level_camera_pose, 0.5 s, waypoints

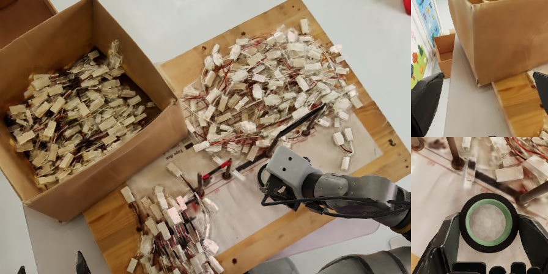R 124 840 173, -51 79 33, 53 -1 85, 52. L -232 727 13, -24 32 92, 97 -1 26, 82. Camera 873, 0 96 29, 100 0 0
R531710293449579533553499585052 L442682253476532592597499526082

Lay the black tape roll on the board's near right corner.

R573708300467581549583501556012
